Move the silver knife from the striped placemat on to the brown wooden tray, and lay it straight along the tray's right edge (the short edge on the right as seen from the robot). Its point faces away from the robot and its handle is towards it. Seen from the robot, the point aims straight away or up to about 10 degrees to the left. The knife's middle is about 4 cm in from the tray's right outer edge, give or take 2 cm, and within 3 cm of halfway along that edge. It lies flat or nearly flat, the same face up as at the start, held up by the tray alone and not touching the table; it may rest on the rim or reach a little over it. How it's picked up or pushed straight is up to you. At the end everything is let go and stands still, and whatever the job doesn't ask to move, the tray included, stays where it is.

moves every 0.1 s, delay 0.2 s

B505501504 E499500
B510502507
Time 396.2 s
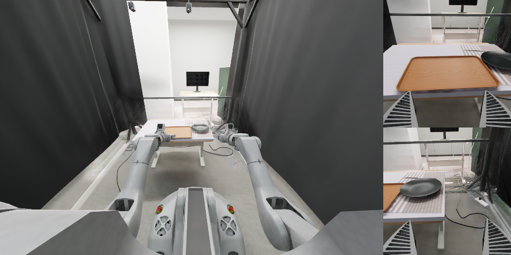C528 R563619441497543590600500504119e557596284 L454618440502543590600497500119e442597283 E500527

B515503509
B518504511
B520504511
B521505511
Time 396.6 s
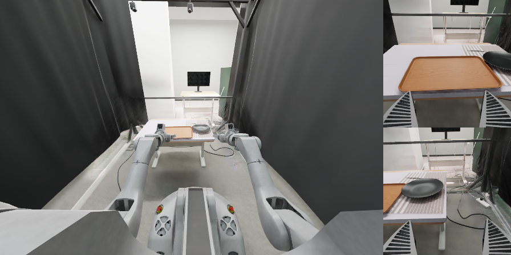C528 R563619441497543590600500504119e557596284 L454618440502543590600497500119e442597283 E500527

B521505511
B521505511
B521505511
B521505511
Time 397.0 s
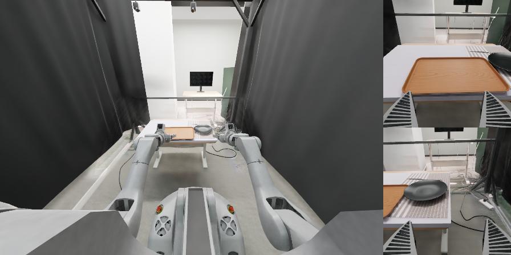C528 R563619441497543590600500504119e557596284 L454618440502543590600497500119e442597283 E500527

B521505512
B522505511
B522505512
B522505511
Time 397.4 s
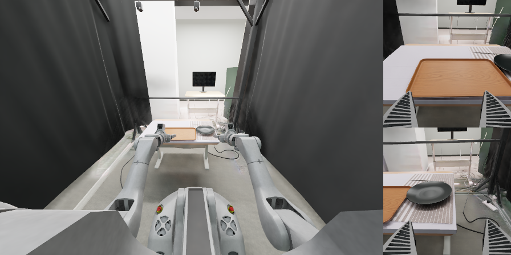C528 R563620441497543590600500504119e557596284 L454618440502543590600497500119e442597283 E500527

B521505511
B521505511
B521506511
B521506512
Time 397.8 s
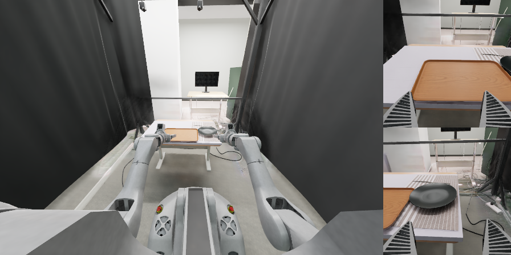C528 R563620441497543590600500504119e557596284 L454618440502543590600497500119e442597283 E500527

B521506512
B522505512
B522505511
B522505511
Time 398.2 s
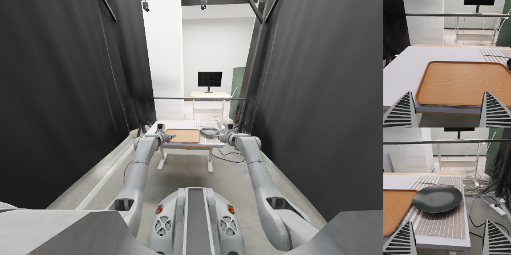C528 R563620441497543590600500504119e557596284 L454618440502543590600497500119e442597283 E500527

B521505511
B521505511
B521505511
B521505511
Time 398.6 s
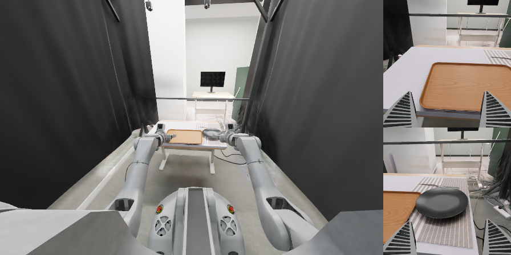C528 R563620441497543590600500504119e557596284 L454618440502543590600497500119e442597283 E500527

B521505511
B522505511
B522505511
B522505511
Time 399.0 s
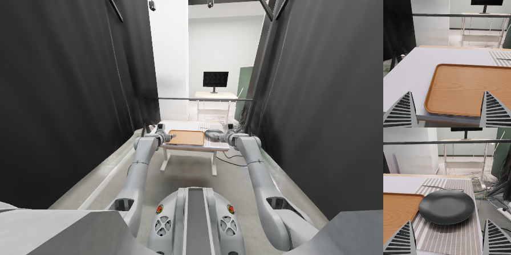C528 R563620441497543590600500504119e557596284 L454618440502543590600497500119e442597283 E500527

B522505511
B521505512
B521505512
B521505511
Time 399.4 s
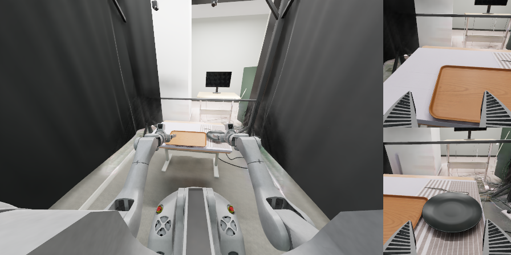C528 R563619441497543590600500504119e557596284 L454618440502543590600497500119e442597283 E500527

B521505511
B521505511
B522505511
B522505511
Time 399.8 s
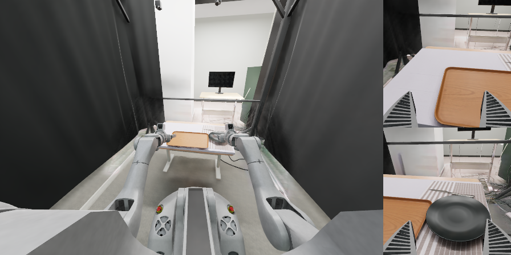C528 R563619441497543590600500504119e557596284 L454618440502543590600497500119e442597283 E500527

B522505511
B522505512
B521505512
B521505511
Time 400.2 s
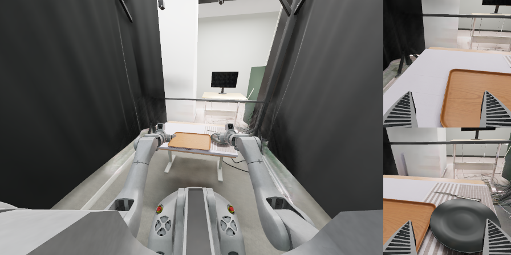C528 R563619441497543590600500504119e557596284 L454618440502543590600497500119e442597283 E500527

B521505511
B521505511
B522505511
B522505511
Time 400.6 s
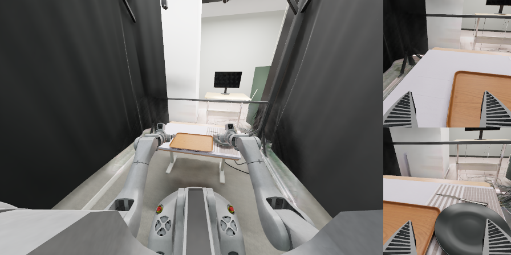C528 R563619441497543590600500504119e557596284 L454618440502543590600497500119e442597283 E500527

B522505511
B522505511
B521505512
B521505512
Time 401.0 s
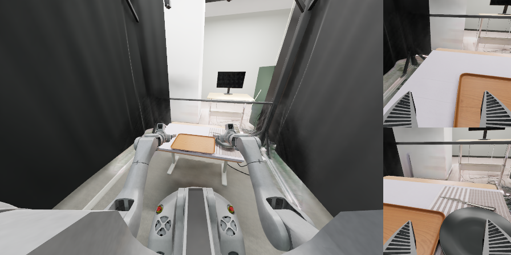C528 R563619441497543590600500504119e557596284 L454618440502543590600497500119e442597283 E500527

B521505512
B521505511
B522505511
B522505511
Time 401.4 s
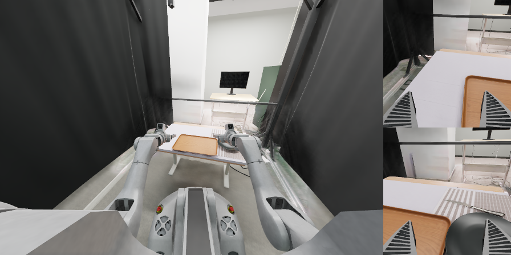C528 R563619441497543590600500504119e557596284 L454618440502543590600497500119e442597283 E500527

B522505511
B522505511
B522505511
B522504511
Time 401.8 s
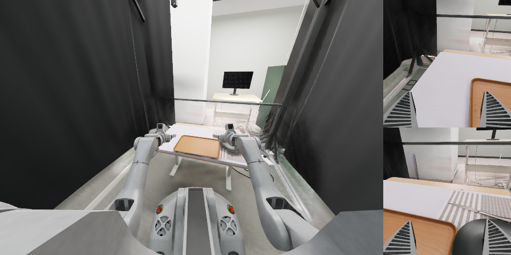C528 R563619441497543590600500504119e557596284 L454618440502543590600497500119e442597283 E500527

B522504512
B521504512
B521505512
B521505511
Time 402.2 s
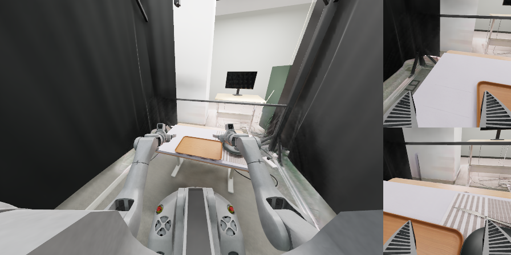C528 R563619441497543590600500504119e557596284 L454618440502543590600497500119e442597283 E500527

B522505511
B522505511
B522505511
B522505511
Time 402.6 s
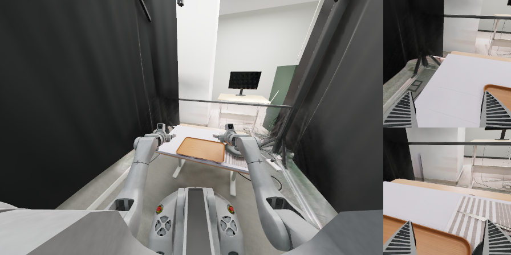C528 R563619441497543590600500504119e557596284 L454618440502543590600497500119e442597283 E500527

B522505511
B522505511
B522504511
B521504511
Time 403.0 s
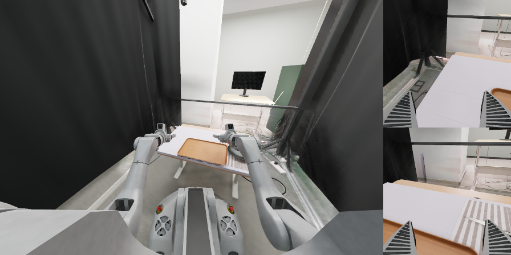C528 R563620441497543590600500504119e557596284 L454618440502543590600497500119e442597283 E500527

B521504512
B521505512
B522505512
B522505511
